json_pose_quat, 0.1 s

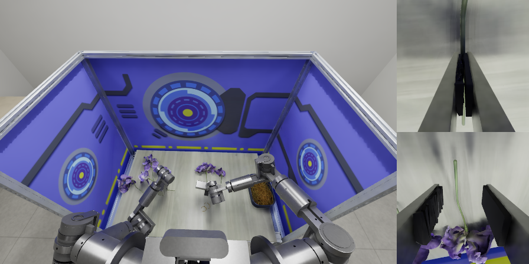R 448 -39 84, 31 10 -94, 12 98 14, 36. L 450 266 46, 0 3 -100, 99 -11 -1, 1. Camera -90 -21 1312, 67 3 -75, 3 -100 -2
{"right": {"position": [0.448, -0.039, 0.084], "rotation": [0.155, 0.072, 0.983, 0.061], "gripper": 0.036}, "left": {"position": [0.450, 0.266, 0.046], "rotation": [0.012, -0.744, -0.668, -0.009], "gripper": 0.001}}

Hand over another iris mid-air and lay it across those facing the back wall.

{"right": {"position": [0.442, -0.019, 0.124], "rotation": [0.162, 0.001, 0.985, 0.067], "gripper": 0.040}, "left": {"position": [0.451, 0.265, 0.074], "rotation": [0.018, -0.743, -0.668, -0.017], "gripper": 0.000}}
